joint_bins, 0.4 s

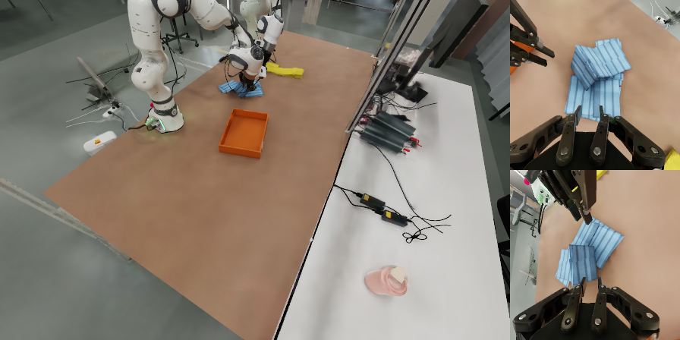R joints 22 13 25 -133 40 138 -64, 271 -86 101, -37 36 -86, 90 -10 -43, 29. L joints -28 10 -26 -139 -27 148 100, 265 84 103, -22 -26 -94, -77 64 0, 40. Camera 873 -1142 877, -24 53 -81, 88 48 5

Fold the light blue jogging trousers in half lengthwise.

127 128 128 129 128 127 128 86 128 128 128 128 128 128 128 116
